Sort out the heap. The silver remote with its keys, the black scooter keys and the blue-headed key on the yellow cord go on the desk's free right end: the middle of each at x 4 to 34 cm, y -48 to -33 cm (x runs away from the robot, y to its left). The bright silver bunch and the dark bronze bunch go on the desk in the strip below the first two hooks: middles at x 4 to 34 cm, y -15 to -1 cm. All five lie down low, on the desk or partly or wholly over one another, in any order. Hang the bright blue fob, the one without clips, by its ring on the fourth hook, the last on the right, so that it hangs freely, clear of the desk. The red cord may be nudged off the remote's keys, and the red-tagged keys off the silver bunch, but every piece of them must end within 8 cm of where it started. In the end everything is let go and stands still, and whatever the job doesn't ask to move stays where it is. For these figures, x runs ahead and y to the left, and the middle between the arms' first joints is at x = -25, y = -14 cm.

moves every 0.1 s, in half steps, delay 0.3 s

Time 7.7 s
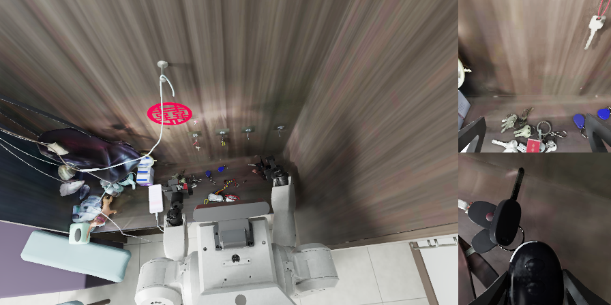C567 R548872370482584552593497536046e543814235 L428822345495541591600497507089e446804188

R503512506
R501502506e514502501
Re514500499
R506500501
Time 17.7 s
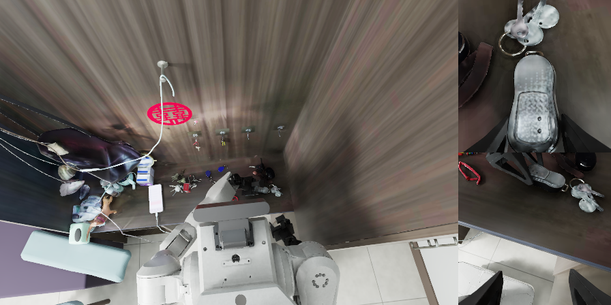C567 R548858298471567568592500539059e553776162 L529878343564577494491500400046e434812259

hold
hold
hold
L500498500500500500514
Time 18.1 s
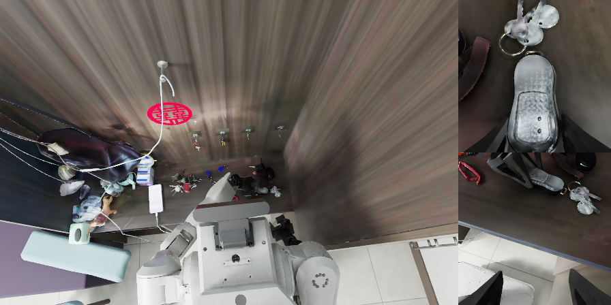C567 R548858298471567568592500539059e553776162 L530879343564576494491500400046e434812259

L500498500500500500514
L498476498500500500512
L494456497
L463438487501502506500
L430438478503504514500
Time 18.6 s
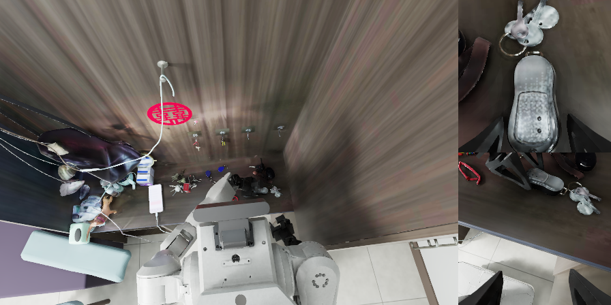C567 R548858298471567568592500539059e553776162 L530877343565576495491501400058e433812259

L387470464504506524500
L367500456503506528500
L362516445501506530500
L363516443501506530500
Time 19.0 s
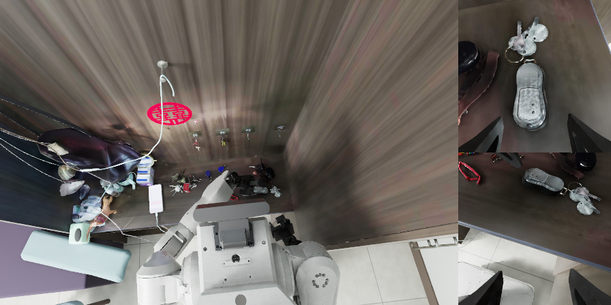C567 R548858298471567568592500539059e553776162 L518864340558582495487503401058e420810256

L364510448503508528496
L366506452503508528500
L364508452503506530500
L364506450503506530500
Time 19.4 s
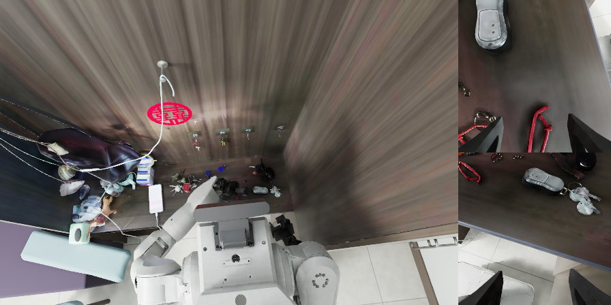C567 R548858298471567568592500539059e553776162 L493866330540591495482503402056e401805251

L374506450504508526500
L380506453502508524500
L409506464500504520500
L434504472501502514500
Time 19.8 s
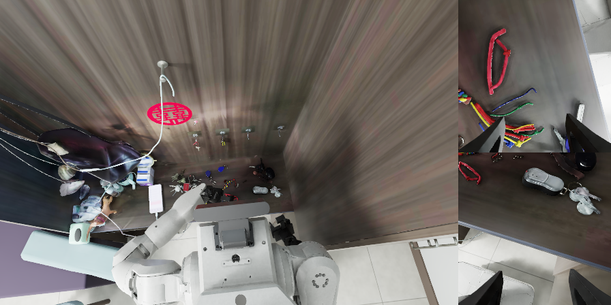C567 R548858298471567568592500539059e553776162 L469866322523597497476502403054e385798245

L467502485501500508500
L491500489
L498502496
hold
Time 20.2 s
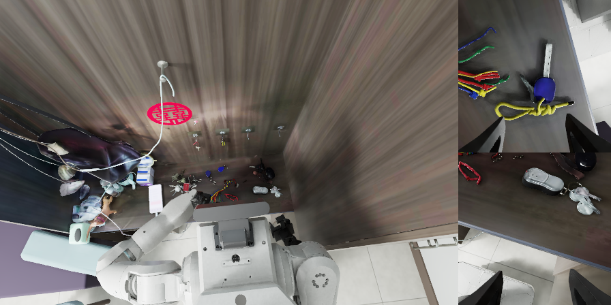C567 R548858298471567568592500539059e553776162 L458867318514599497474501403054e377793242

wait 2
L505516494498496500500
L511530493498490500500
L517542489498488500500
L517544486498488500500
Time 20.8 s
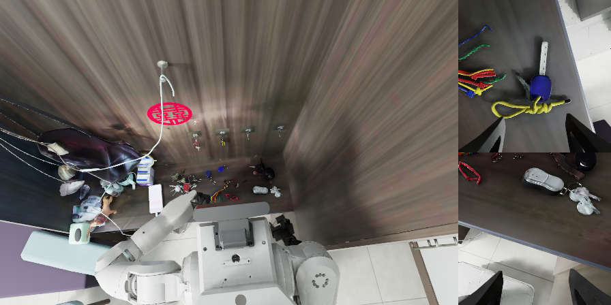C567 R548858298471567568592500539059e553776162 L458868317514599497476501403054e378793241

L511536489498492500500
L505528492
L500522498
L498518500
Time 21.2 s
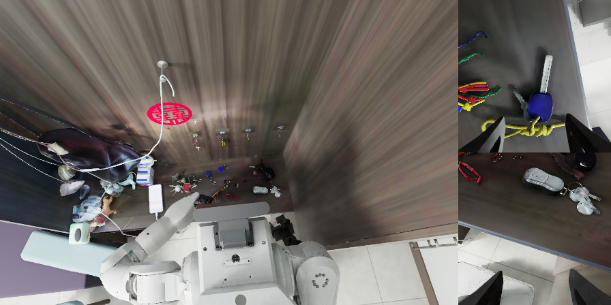C567 R548858298471567568592500539059e553776162 L461876315515599497482500402054e381796240

L500514498
L500512498
L500512498
L500512498
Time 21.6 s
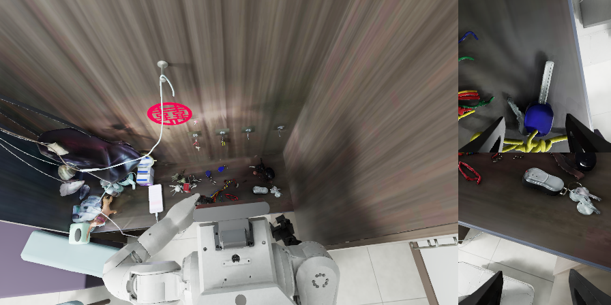C567 R548858298471567568592500539059e553776162 L461879316514599497483500402054e383797239

L500512498
L500512498
L500508498500500500462
L500506498500500500462
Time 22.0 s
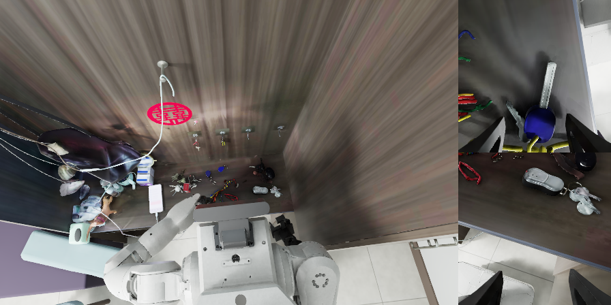C567 R548858298471567568592500539059e553776162 L461880316514599497483500401054e384797239

L499506494500500502476
L497506494500500502480
L499506492498502500480
L499506492498500500480
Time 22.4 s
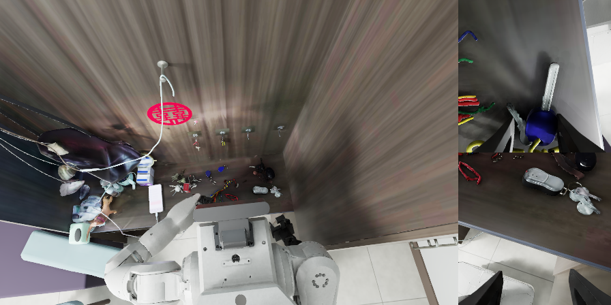C567 R548858298471567568592500539059e553776162 L461881317515599498483501401038e384798239

L501486494
L503466494
L506440497
L510426501
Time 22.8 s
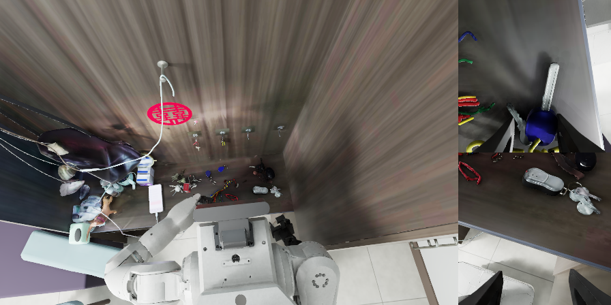C567 R548858298471567568592500539059e553776162 L461880316514599498483501401038e383797239

L502454504
L497480510
L493498505
L494500501
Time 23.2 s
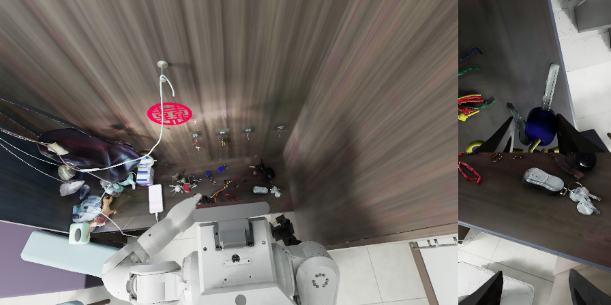C567 R548858298471567568592500539059e553776162 L465869314515599497482499402037e382796239

L496500502
L496500502
L496500502
L496500502
L496500502
L496500502
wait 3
